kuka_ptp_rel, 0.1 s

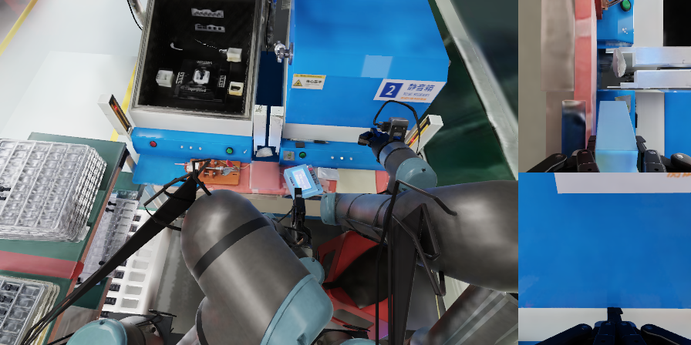R joints -87 -112 -133 30 88 -178, 611 -358 154, 82 1 -57, 1 -100 0, 0. L joints -139 -132 -117 -111 -141 -90, 449 -148 27, 100 3 0, 0 0 100, 41. Camera 41 -38 882, 49 1 -87, 7 -100 2

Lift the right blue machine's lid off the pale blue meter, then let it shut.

R: PTP_REL {A1 0.09, A2 0.11, A3 -0.14, A4 0.03, A5 -0.07, A6 0.05}
R: GRIP(0.3)
L: PTP_REL {A1 0.00, A2 -0.10, A3 0.05, A4 0.05, A5 0.00, A6 0.00}
L: GRIP(0.9)
